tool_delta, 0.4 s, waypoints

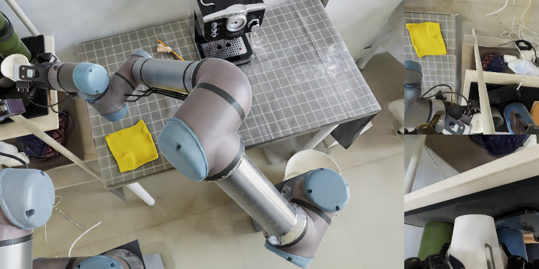R -534 787 493, -87 40 30, -32 0 -95, 67. L -431 585 265, -17 88 45, -94 -1 -33, 88. Camera 1743, 0 93 36, 100 0 0

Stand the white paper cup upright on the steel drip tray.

R562469352518500508459 L500500500
